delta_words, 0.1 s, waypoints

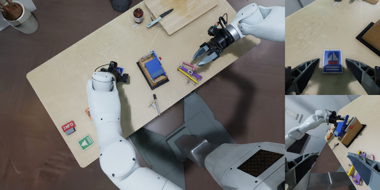R 249 731 279, -75 42 -51, 2 79 62, 78. L -137 891 272, 13 86 49, 97 0 -25, 76. Camera 903, 0 99 17, 100 0 0

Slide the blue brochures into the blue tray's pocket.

R near 1 ccw 1 tipleft 1 open 1 L right 0 ccw 1 close 62
